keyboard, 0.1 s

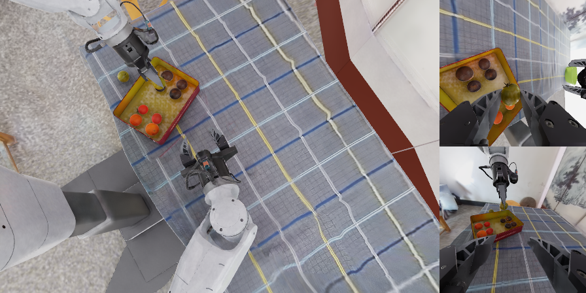R -57 714 172, -34 40 85, 91 -10 41, 65. L -179 739 340, 43 81 -39, 39 -56 -73, 29. Camera 878, 0 98 20, 100 0 0

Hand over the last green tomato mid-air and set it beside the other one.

R> d6 r4 s9 k1 e1 j1 z4 L> a7 f2 w7 i2 q1 j1 x2
